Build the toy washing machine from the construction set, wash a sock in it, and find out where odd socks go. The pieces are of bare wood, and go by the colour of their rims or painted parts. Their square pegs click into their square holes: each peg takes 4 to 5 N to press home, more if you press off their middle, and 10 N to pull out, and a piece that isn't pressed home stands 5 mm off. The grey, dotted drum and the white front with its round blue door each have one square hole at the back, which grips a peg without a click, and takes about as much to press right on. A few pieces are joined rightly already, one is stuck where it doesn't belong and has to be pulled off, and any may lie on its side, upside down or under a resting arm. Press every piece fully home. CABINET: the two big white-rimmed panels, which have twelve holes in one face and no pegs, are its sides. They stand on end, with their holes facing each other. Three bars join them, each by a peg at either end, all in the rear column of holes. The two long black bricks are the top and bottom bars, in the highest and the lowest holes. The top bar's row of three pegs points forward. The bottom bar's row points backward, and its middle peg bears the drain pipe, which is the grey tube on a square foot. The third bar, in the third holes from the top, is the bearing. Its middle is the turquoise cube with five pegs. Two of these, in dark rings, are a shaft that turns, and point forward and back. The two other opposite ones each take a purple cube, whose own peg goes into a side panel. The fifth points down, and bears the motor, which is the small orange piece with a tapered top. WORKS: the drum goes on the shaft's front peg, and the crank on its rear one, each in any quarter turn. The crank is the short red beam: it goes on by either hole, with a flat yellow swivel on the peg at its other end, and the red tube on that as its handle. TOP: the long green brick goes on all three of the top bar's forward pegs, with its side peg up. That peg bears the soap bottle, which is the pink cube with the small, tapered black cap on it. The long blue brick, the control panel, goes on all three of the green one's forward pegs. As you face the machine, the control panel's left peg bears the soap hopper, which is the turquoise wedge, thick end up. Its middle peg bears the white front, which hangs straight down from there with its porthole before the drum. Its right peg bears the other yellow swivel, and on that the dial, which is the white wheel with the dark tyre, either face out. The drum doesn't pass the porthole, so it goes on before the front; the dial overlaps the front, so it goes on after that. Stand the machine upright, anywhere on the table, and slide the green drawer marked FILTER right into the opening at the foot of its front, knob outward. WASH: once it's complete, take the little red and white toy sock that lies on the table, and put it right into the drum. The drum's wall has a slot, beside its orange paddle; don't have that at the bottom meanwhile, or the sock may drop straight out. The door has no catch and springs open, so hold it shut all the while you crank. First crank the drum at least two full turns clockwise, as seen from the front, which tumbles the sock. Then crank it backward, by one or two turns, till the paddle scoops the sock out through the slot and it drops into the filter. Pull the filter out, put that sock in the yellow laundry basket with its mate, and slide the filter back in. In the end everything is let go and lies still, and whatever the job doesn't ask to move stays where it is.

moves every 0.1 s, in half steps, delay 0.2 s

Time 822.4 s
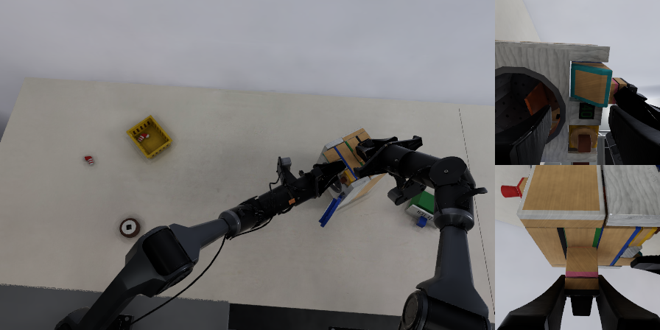C568 R567686338467571563412501453031 L555700330588499548498400501059

R496498499 L493500504
L493500504
L494498506
L496498504
L496498504
L496498504
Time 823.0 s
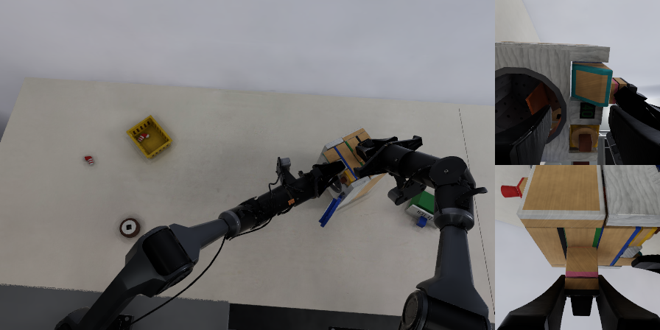C568 R567686338467571562412501453031 L554700330588498548498400500059

L497498506
L497498506
L497498506
L503496494500502500500
L507494487
L509492483501504499500
L512492480
L510490482501506499500
L507490485
L506490486
